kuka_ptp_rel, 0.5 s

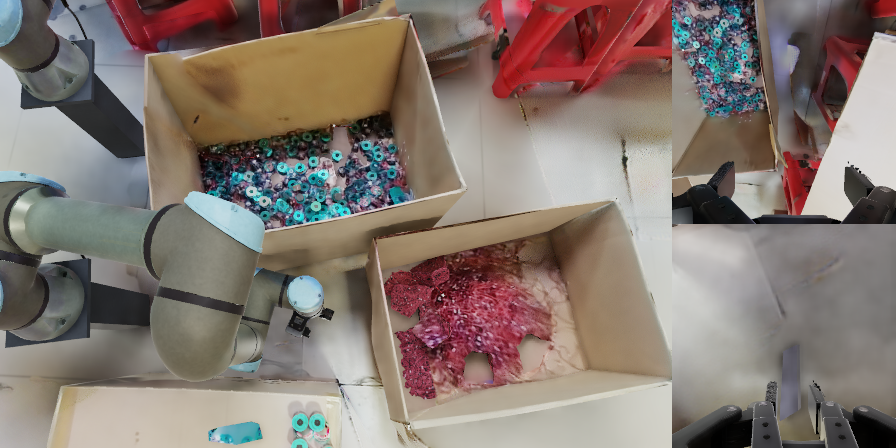R joints 70 -20 109 -180 -93 -78, 509 -320 50, -3 -4 -100, -86 52 0, 28. L joints 72 -126 111 -104 -83 -14, 377 318 825, 49 -2 -87, 3 100 0, 88. Camera 571 -405 1304, 3 25 -97, 99 -12 0

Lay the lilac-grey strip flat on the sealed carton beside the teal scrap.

R: PTP_REL {A1 -0.07, A2 2.65, A3 -1.80, A4 -0.86, A5 0.00, A6 -0.07}
